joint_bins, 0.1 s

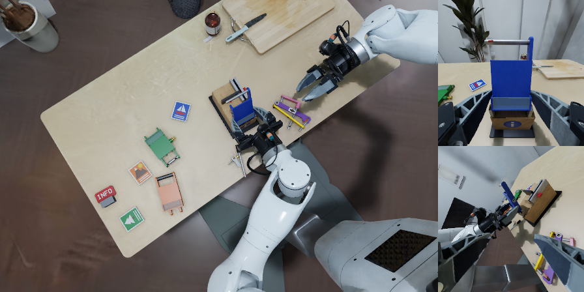R joints 2 -34 -36 -75 99 29 63, 411 -151 172, -4 91 -42, 51 -34 -79, 78. L joints 75 -65 -30 -110 -44 15 65, 459 23 119, 93 -2 -36, -2 -100 1, 66. Camera 304 207 903, 14 -9 -99, -52 -85 0

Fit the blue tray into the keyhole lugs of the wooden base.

128 128 128 128 128 128 128 255 126 124 121 127 113 142 132 84
